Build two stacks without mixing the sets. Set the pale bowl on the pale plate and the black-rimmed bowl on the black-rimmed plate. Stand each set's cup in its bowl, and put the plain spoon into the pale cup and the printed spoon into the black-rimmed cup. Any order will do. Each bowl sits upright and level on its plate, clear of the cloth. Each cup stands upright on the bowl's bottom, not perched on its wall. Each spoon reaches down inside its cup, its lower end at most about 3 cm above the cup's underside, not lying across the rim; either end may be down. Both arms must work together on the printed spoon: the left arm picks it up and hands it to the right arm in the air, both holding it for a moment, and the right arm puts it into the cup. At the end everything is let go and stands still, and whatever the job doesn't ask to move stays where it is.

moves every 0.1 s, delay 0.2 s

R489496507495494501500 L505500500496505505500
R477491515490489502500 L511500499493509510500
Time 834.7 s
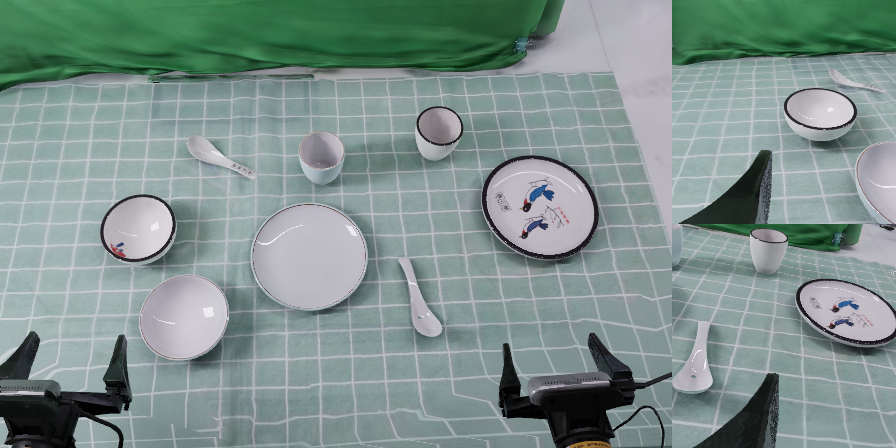C564 R569689301498536593598483509099 L424685301503525597600502497099

R468485522488486503484 L514500499491512514484
R464480526489485503484 L514500499490513515484
R471484521493489503493 L511500499492510511492
R470486521494491502484 L510501499493509510483
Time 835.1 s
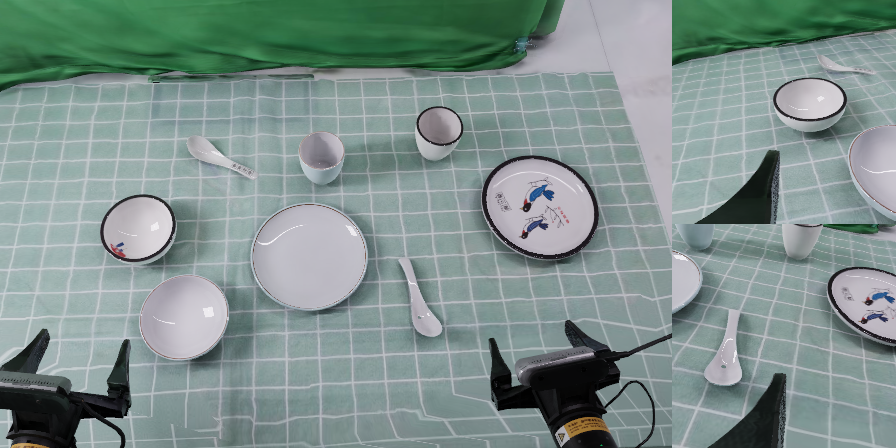C564 R560688306485550585596487525084 L427686301509534594598513485084

R467488522493491502484 L510502499493509510484
R464487524492491502492 L510502499493510511493
R463487525493491502484 L510502499493511511483
R462488524494491502484 L511503499493511510484
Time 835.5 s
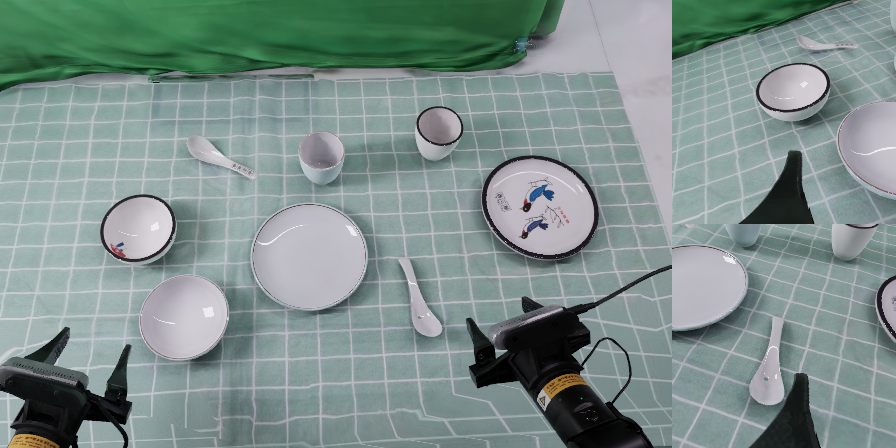C564 R550685311474559577593493537068 L430687300514543589594524474068

R460489524495491502492 L510503499493510510493
R471491517497494502500 L507501500495507507500
R471493517497494502484 L507502500495507507483
R467495519496494501484 L508502500495508508483
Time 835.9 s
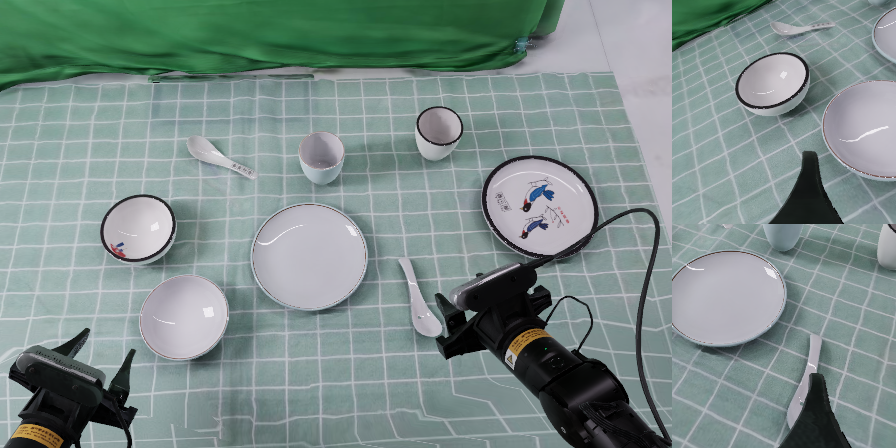C564 R538683318467564569589497546053 L433688300519551584588530462052

R460495522496493501493 L509503499494510510492
R471495516498495501500 L506502500496507508500
R471497515498496501500 L506502500495508508500
R466498517497496502500 L507503500495508508500
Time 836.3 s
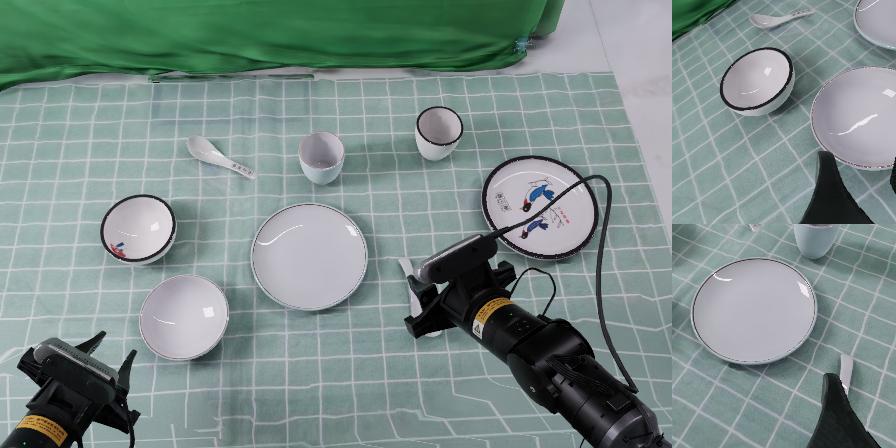C564 R528683323462569562585500552037 L435689299522557579581535453036

R459499520496495502500 L508504499494510510500
R471498515498496502500 L506502499496507507500
R470499514499496502500 L506503500495508507500
R465501516499496502500 L507503500494508508500
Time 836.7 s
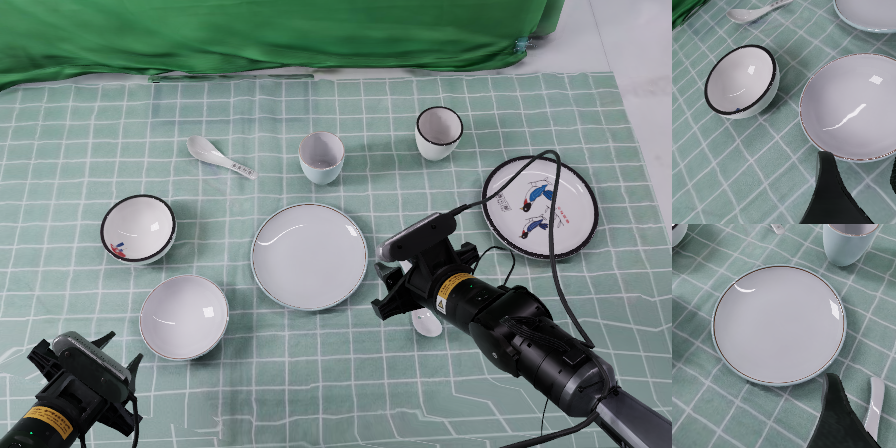C564 R518684327459571557583503556037 L437691299523563574573539444036

R458501520498495502500 L508504499494510510500
R470499515499497502500 L506502499495507507500
R470500514499497502500 L505503500495507507500
R466502515499497502500 L506504500494508507500
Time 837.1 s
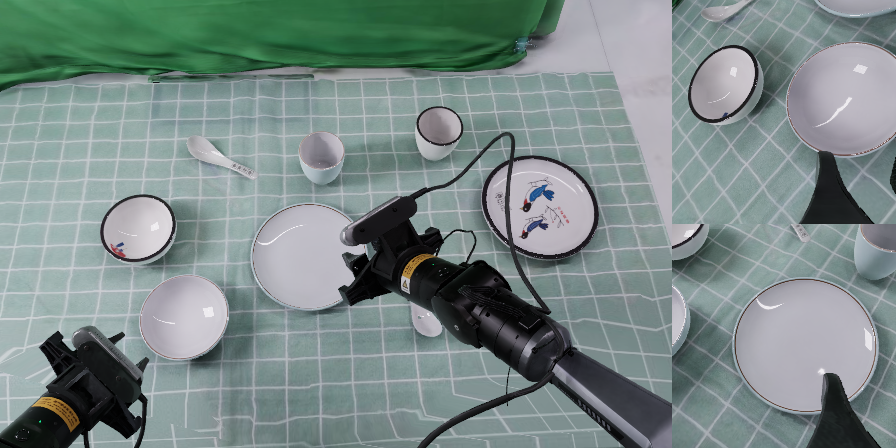C564 R507685332456573553580506559037 L438692299524569568563542435036

R459504518499496502500 L508504499494510509500
R470502513499497502500 L506503499495507506500
R470502513500497502500 L506503499495507506500
R465503514500497502500 L506504500494508508500
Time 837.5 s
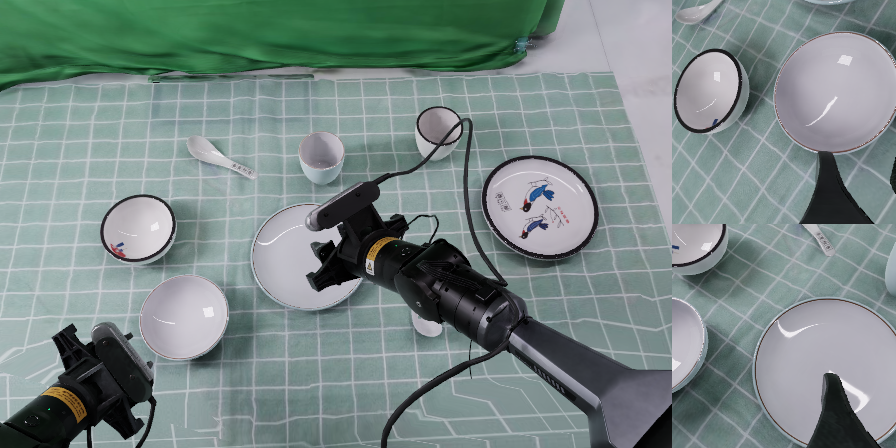C564 R497688336454573550578508562037 L440693298524575562554543427036

R459505517500496502500 L507504499494510509500
R470503512500497502500 L505503499495507507500
R470503512500497502500 L505503500495508507500
R466504514500497502500 L506504500495509508500
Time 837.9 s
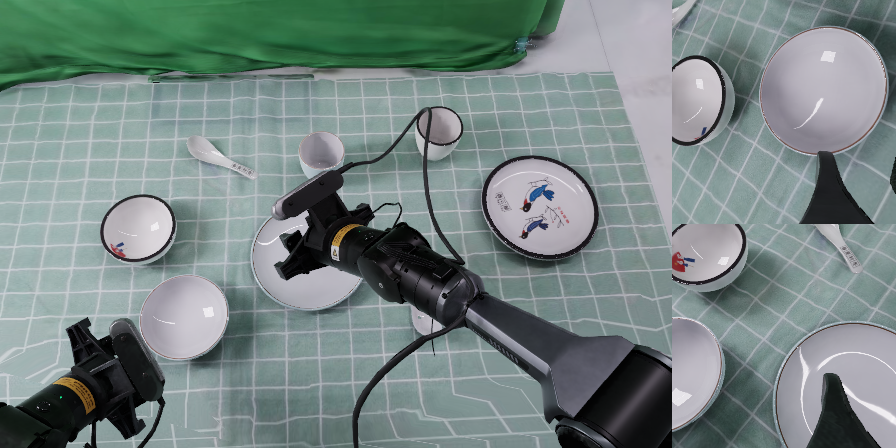C564 R486690340451573547576509564037 L441695298522580555544543421036

R459506516500496502500 L507504499494511510500
R471505510499497501500 L505503499495507507500
R471506510499497501500 L504503499495507507500
R467506512500497501500 L505504499495509508500
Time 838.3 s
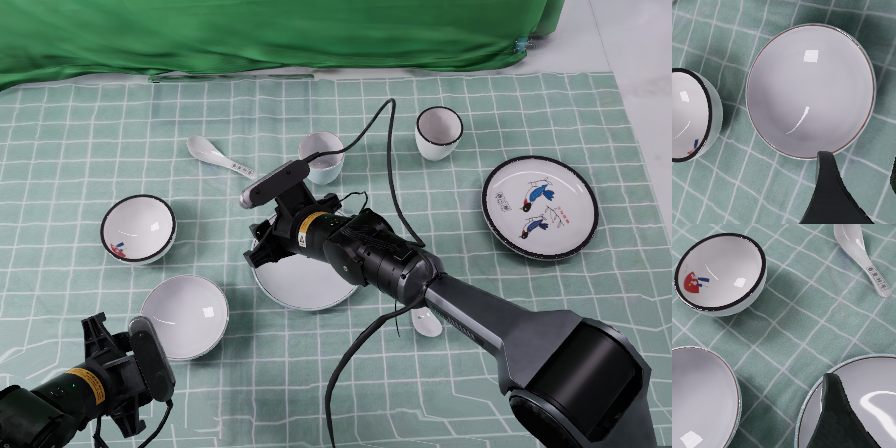C564 R475692344448572545574511567037 L443696298520585549533541415036

R460508514500496502500 L506504499494511510500
R472506509500497501500 L505503500496508507500
R472506509500497501500 L504503500495508507500
R467506511500496502500 L505504499495509508500
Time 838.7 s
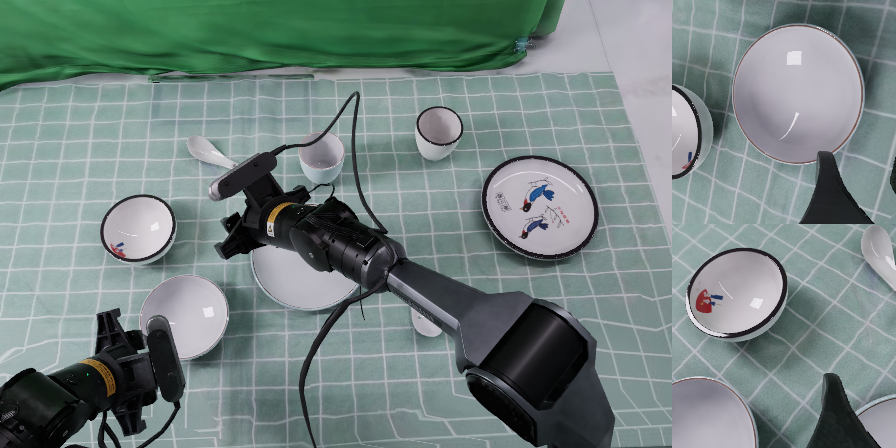C564 R465695348446572543572513569037 L444697298518589543521539410036

R463507512500496503500 L505505499494510509500
R472506508499496502500 L504504499495508507500
R476505506499497501500 L503503499496507507500
R478504506500497501500 L503503499496506506500
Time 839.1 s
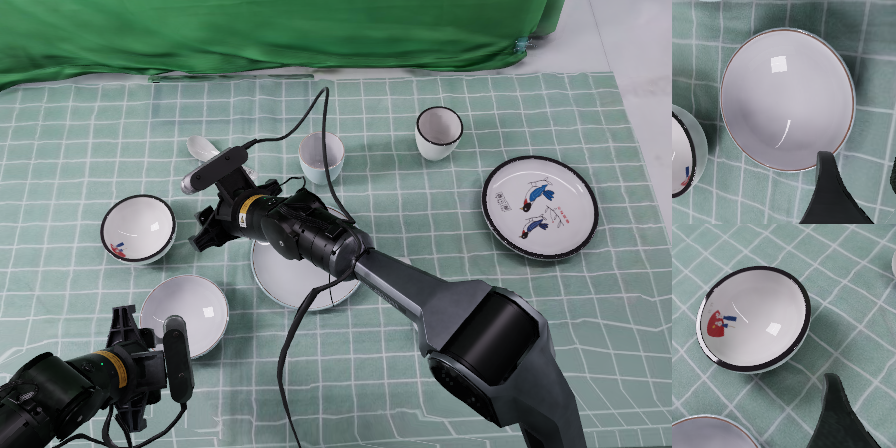C564 R455698351443571541569515571037 L445698298514592536511535407036

R479503506501497502500 L503502499496505506500
R482503504 L502502499497505505500
R485502503 L502502499497504505500
R487500503 L502502500497504504500
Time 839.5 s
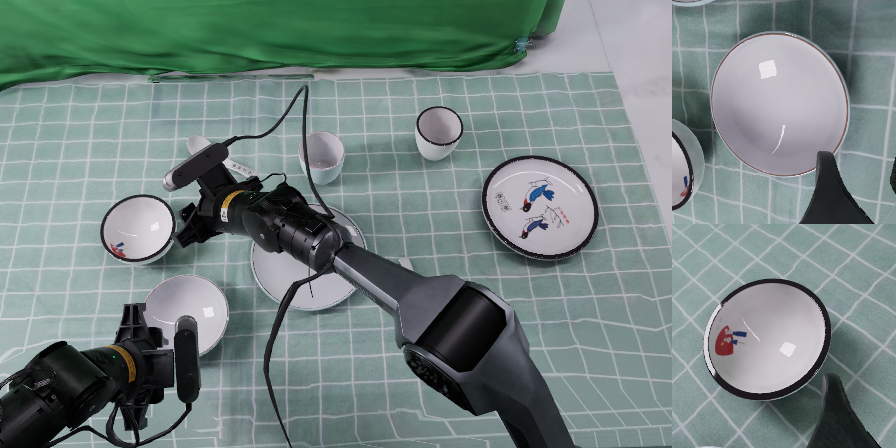C564 R449700353441570540567516573037 L446699298511594533504532406036

R488500503500498501500 L502501500498503504500
R490500503 L501501500498503503500
R490501503 L501501499498503503500
R490500502 L501502499498503503500
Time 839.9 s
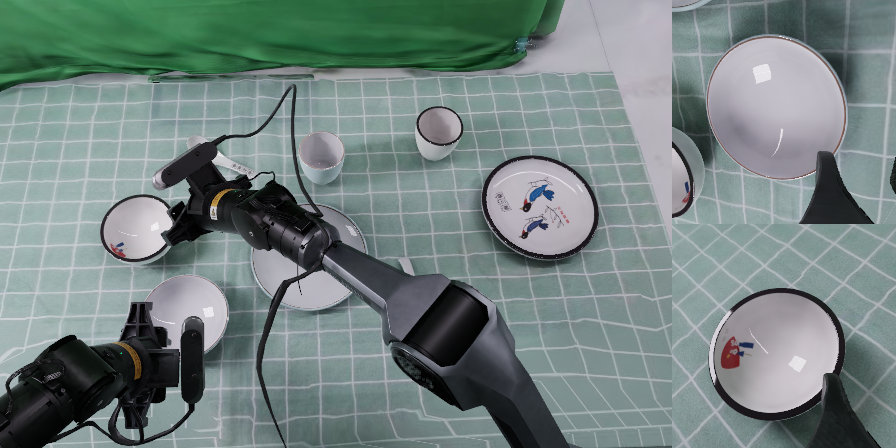C564 R445701354440570539566516573037 L447699298509595531500531405036

R493499501 L501501499498502502500
R495499500 L501501500498502502500
R497498500
R498498500
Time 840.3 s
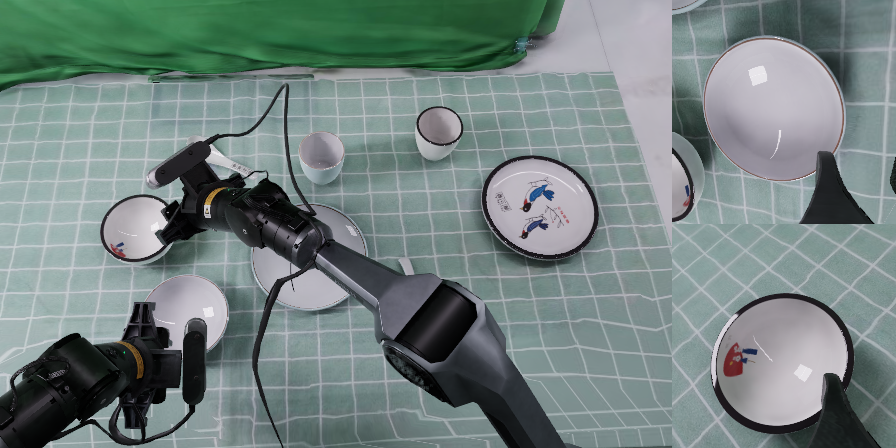C564 R443702354439570538565517574037 L447700298509595530497530405036

R498498500
R498498500
R498497500
R498497500
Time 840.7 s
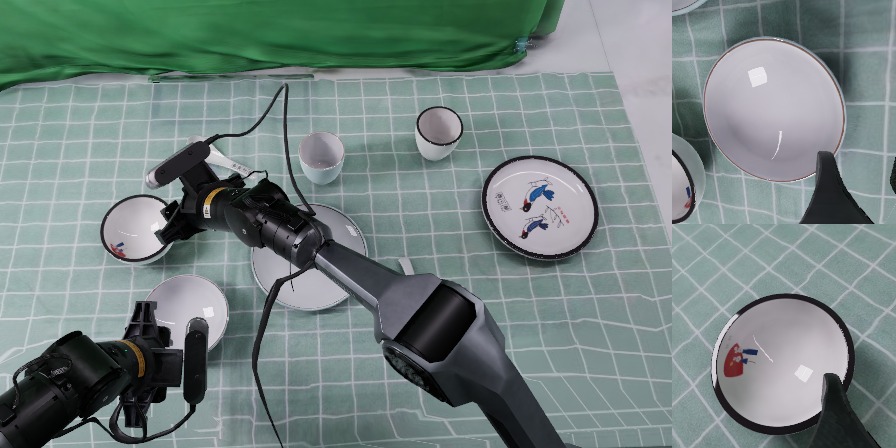C564 R443702355439570538566517574037 L447700298508595529496529404036

R498498500
R498497500
R498497500
R498498500
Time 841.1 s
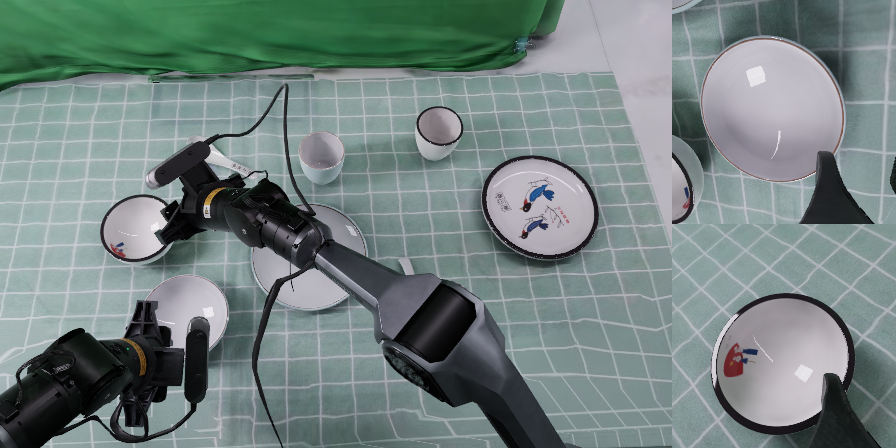C564 R443702354439570538566517574037 L447700298507596528496528404036

R498498500
R498497500
R490508506
R481519512
R477527514
R480527512
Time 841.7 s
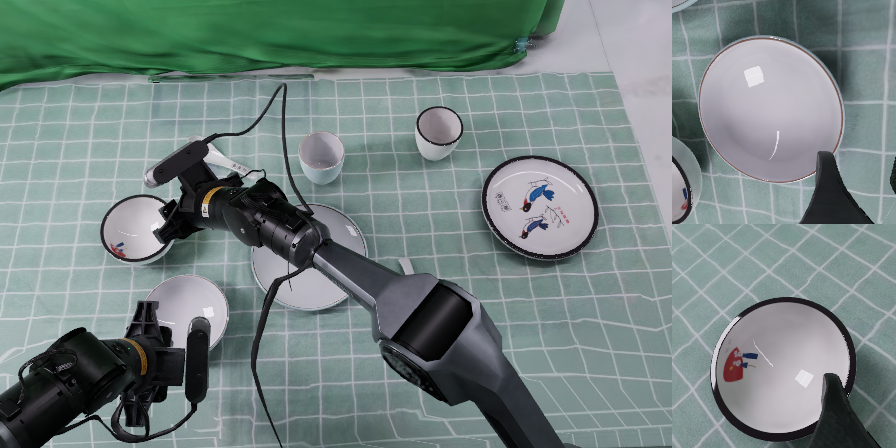C564 R441704357439569539565517574037 L447700298507596528496528404036

R483522510
R487512507
R491506505
R494501503500499500488
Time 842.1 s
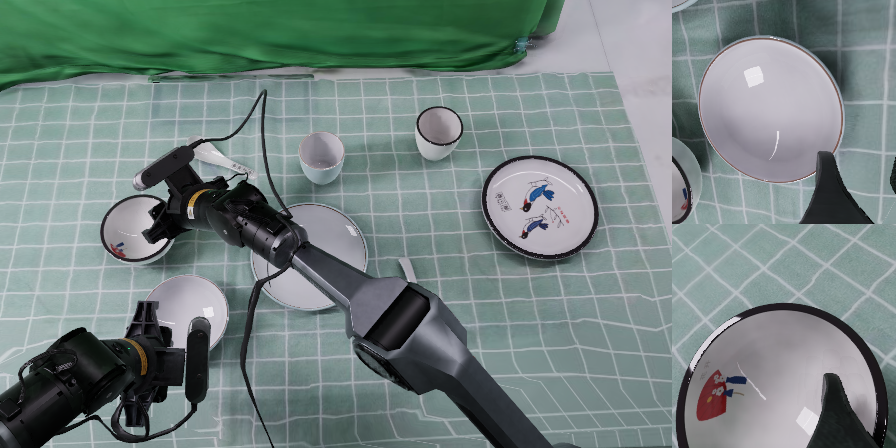C564 R435714360439570538565517574037 L447700298507596528496528404036

R497498501500499500488
R499497500500499500470 L501515504
R499497500501500500475 L502529508
R499497500501499500489 L503538510
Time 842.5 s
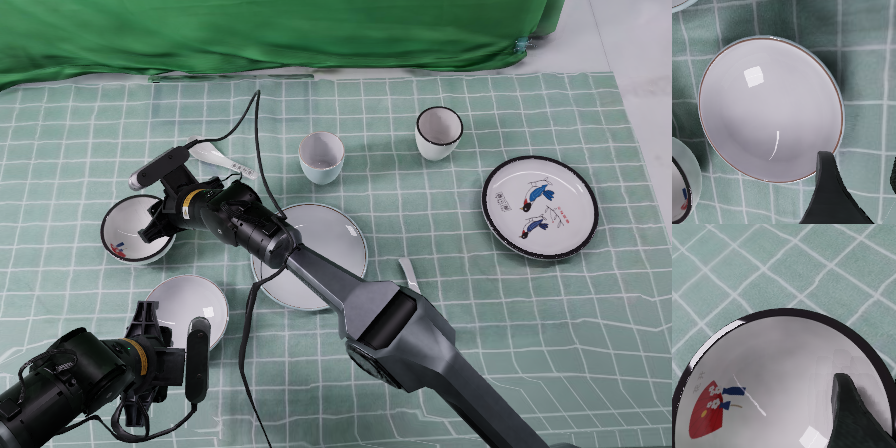C564 R433715360439570537565517574012 L447701298507596528496528404036

R499498500501500500489 L502536510
R500498501501500500489 L500532510501499500500
R499485501 L500522508
R499473501 L499515506
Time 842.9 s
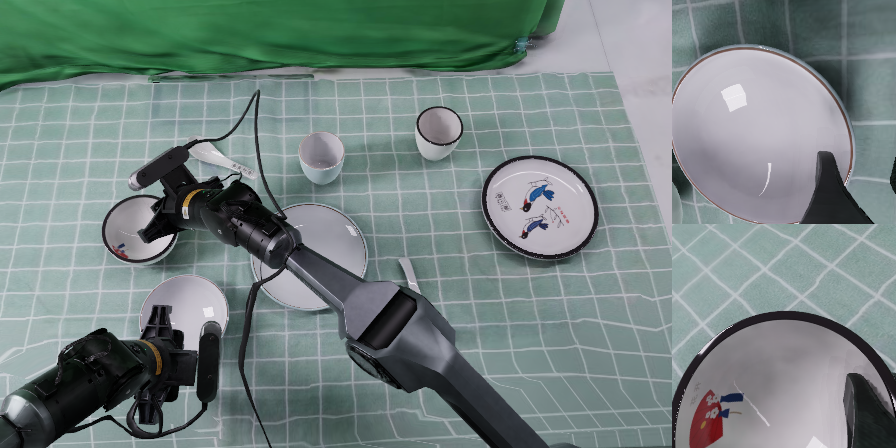C564 R433715360439570537565517574012 L448713300507596526494527404036

R514469503500500501490 L499508503501498499488
R527467506499500501490 L498505502500498499488
R531465508500499503490 L498504501500498499494
R536464514501500504490 L498503500500499500475
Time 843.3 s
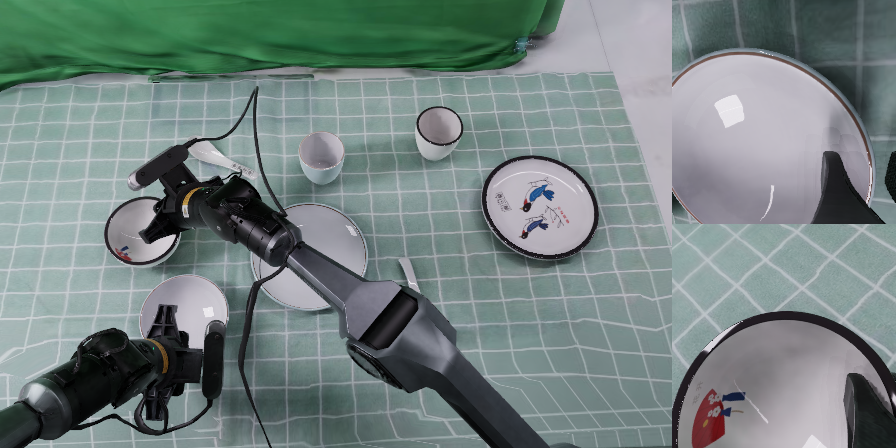C564 R437713358442575533565517574012 L448716301507596527495527404025

R538466514501501504490 L499503500500499500476
R539469513501501504490 L498503500500499500491
R526473510502501504490 L498503500500499500494
R526475510502501503490 L498503500500499500494
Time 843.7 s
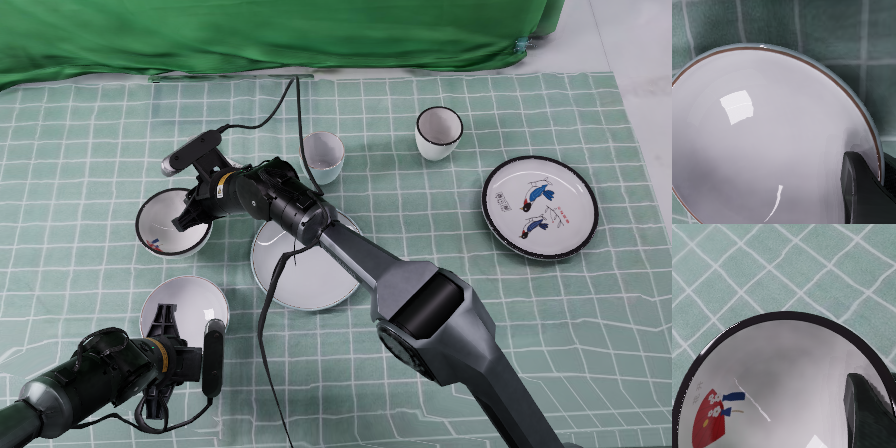C564 R451708361443576530564519574012 L448716302507596527495527404007

R530475509502502503490 L498503500500499500494
R537475508502502503490 L498503500
R528477509502502503490 L498503500
R528477511503502503490 L499495500
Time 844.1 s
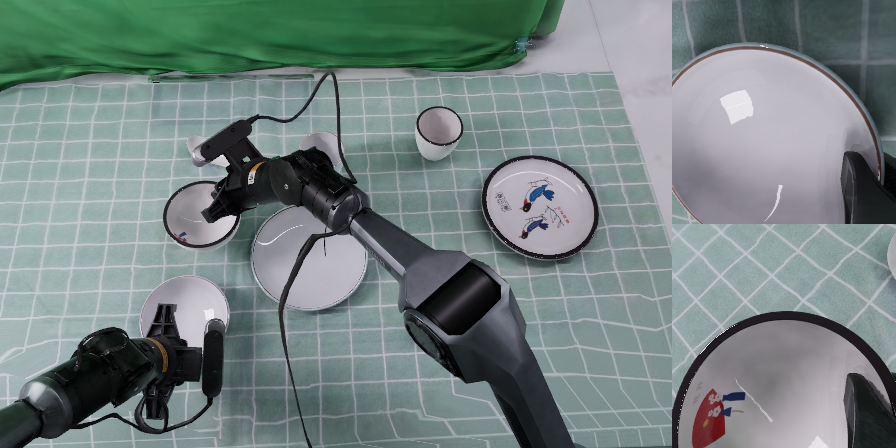C564 R461705362443577528565520574012 L448716302507596527495527404007

R532478509502502503490 L500487499500500500494
R538479507502501502490 L501481499501500500494
R529481508502501502490 L501482501
R530481507502501502490 L513481508502502498494
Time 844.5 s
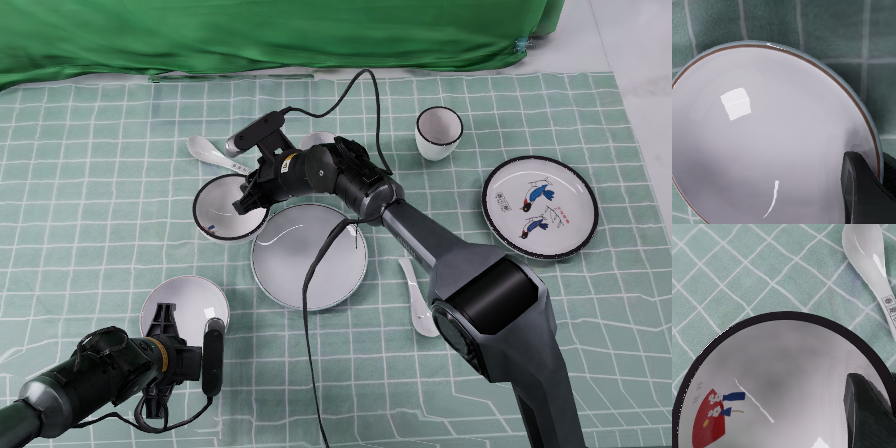C564 R473703364444577529565521573012 L447715301505596526496526404006

R533483505 L525479516502504497494
R539484503501501502490 L533477520502504497494
R529484504 L525483515502503498494
R529485504 L525487514501503498494
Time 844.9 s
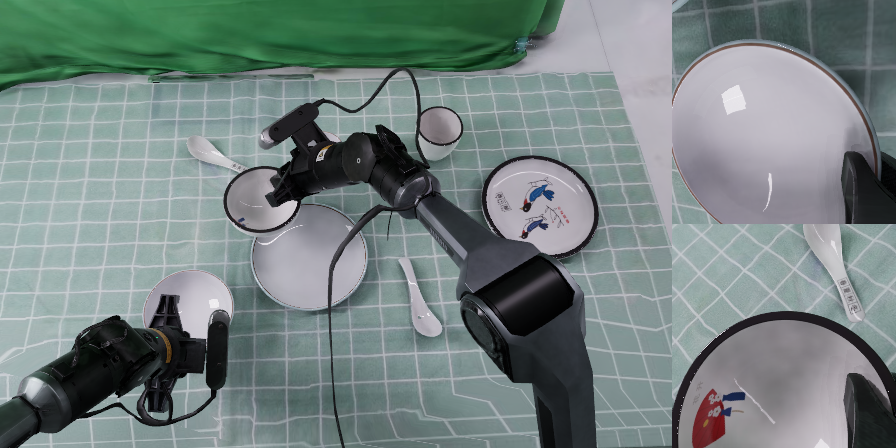C564 R484701366444577529566521572012 L452710305506596527493527404006

R533485504501501502490 L528488516
R539486503 L534487520501503498494
R530486504 L526488515502502498494
R530487504501501502490 L526490515502502498494
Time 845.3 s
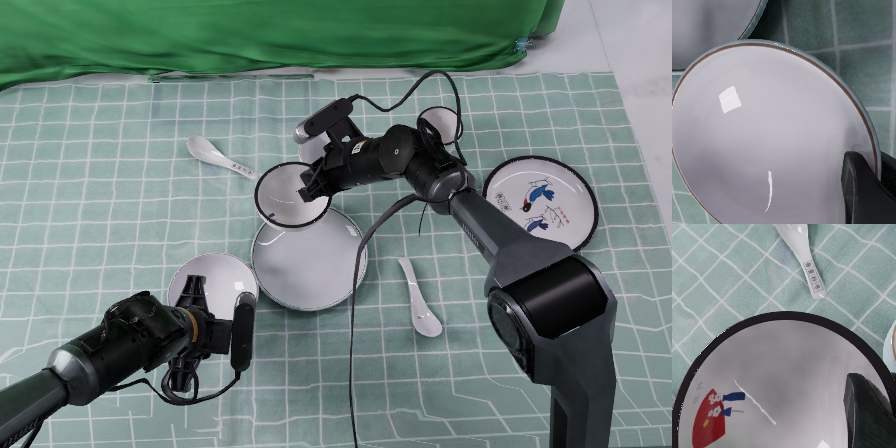C564 R495699367444578530567521571012 L460707310507596526490527404006

R533488503 L529491517
R539489502501501501490 L535490520501502498494
R529489502 L526490515502501498494
R529489503 L526491515502502498494
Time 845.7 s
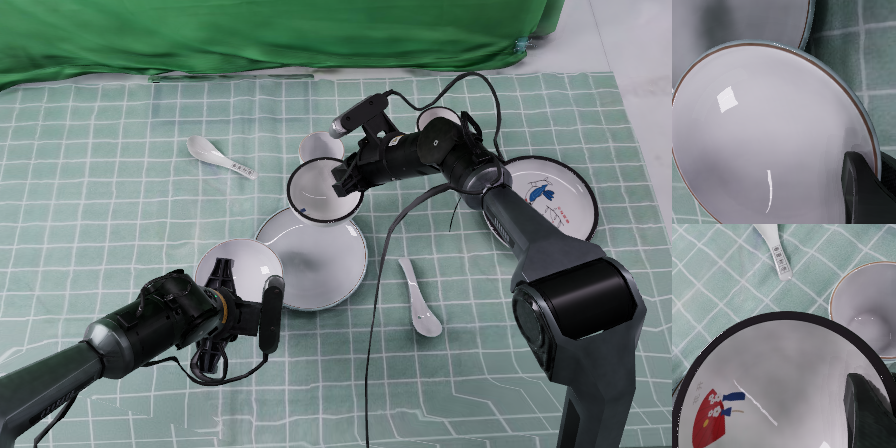C564 R507699369445578530568521570012 L469707316508596526488527404006

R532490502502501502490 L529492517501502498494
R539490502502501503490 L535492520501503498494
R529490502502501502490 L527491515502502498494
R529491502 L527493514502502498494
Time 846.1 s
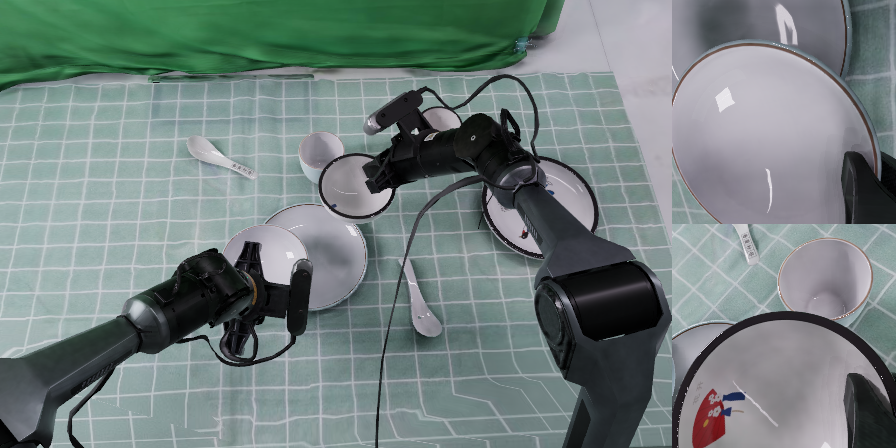C564 R519699370446577532569520569012 L477707321508596526486527405006

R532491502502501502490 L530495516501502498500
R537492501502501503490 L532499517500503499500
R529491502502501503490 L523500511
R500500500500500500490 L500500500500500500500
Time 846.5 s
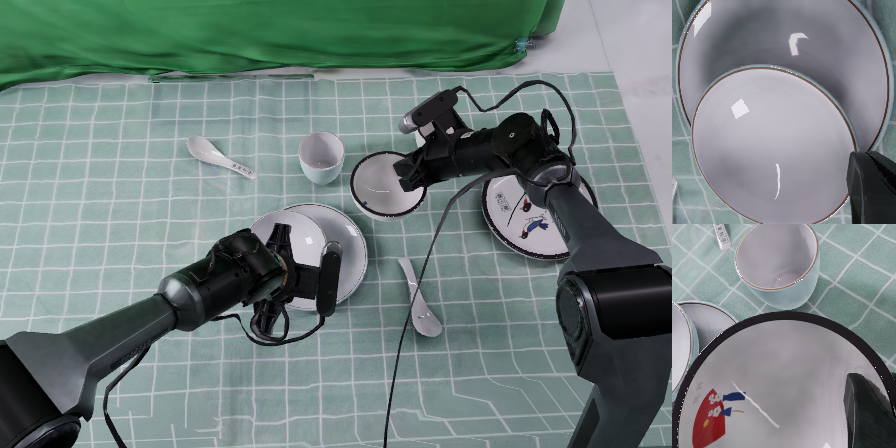C564 R530699371446577534570519568012 L487706328511596527484529406000

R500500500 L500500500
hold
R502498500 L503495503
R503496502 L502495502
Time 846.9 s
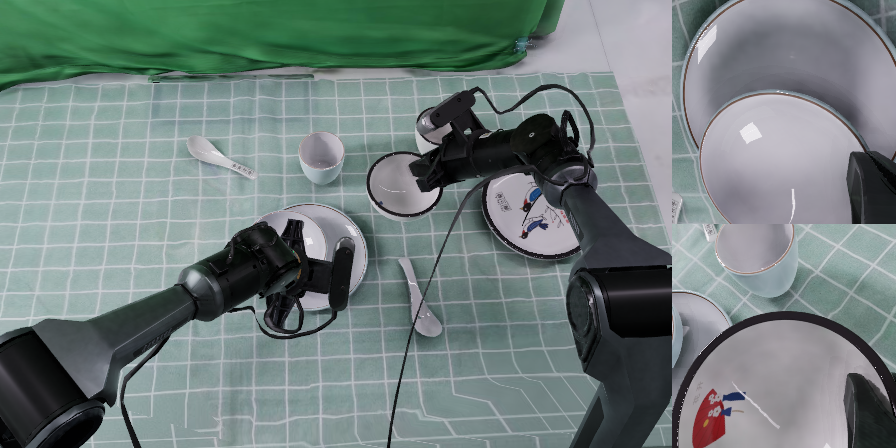C564 R533700371446577534570519568012 L488708328510596526483528405000

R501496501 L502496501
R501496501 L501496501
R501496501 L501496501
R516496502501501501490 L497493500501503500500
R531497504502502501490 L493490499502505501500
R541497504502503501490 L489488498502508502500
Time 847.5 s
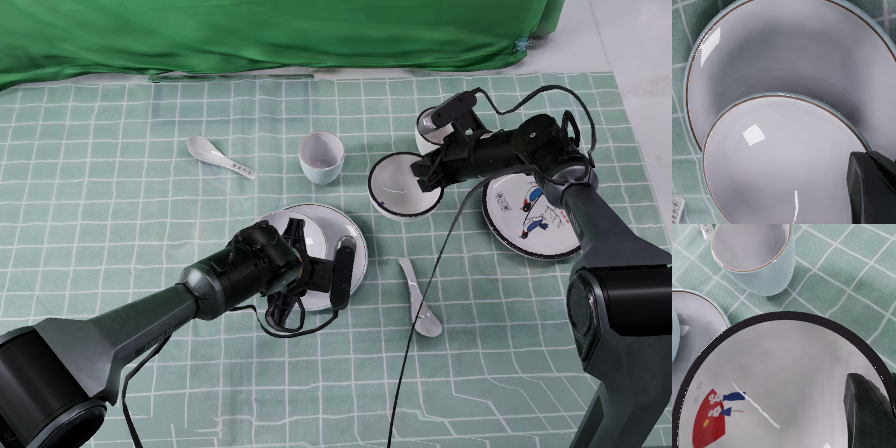C564 R534700372446577534571519568012 L488708329510596527483528406000

R532497502502502502490 L490487498502506502500
R530498501501501503490 L488487497502506502514
R532499500501501503490 L486487496502507503512
R538499500502501503490 L484486496502508503507
